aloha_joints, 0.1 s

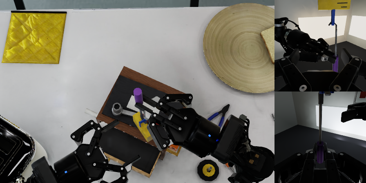R joints 19 -33 49 110 -127 -12 15, 359 -15 368, 50 85 19, -86 50 1, 15. L joints -9 39 -38 -107 134 24 -15, 299 16 314, 49 -87 8, 87 49 -1, 86. Camera 101 5 1175, 33 -1 -94, -3 -100 0
[-0.151, 0.676, -0.666, -1.876, 2.336, 0.414, -0.264, 0.98, 0.327, -0.581, 0.861, 1.917, -2.222, -0.202, 0.264, 0.18]

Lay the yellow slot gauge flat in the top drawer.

[-0.163, 0.643, -0.651, -1.788, 2.339, 0.440, -0.302, 0.99, 0.344, -0.593, 0.837, 1.921, -2.216, -0.216, 0.253, 0.00]
